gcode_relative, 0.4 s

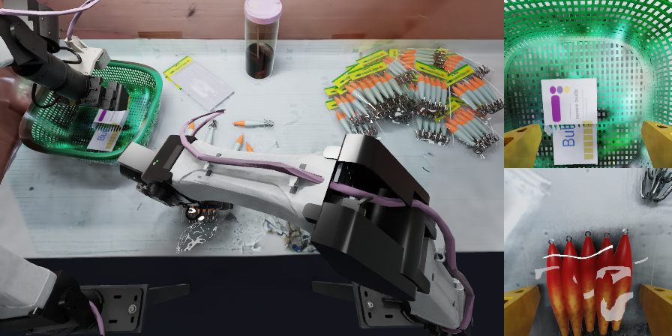R 223 103 19, 21 -1 -98, -5 -100 0, 83. L 436 344 87, 32 -6 -94, -16 -99 1, 84. Camera 53 0 550, 41 -1 -91, -2 -100 0

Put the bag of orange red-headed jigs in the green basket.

T1 G91 G1 X-0.1 Y-2.3 Z26.2 A-0.1 B0.1 C0.0 S83.1
T2 G91 G1 X-28.5 Y-31.9 Z34.7 A0.3 B1.4 C0.8 S83.2
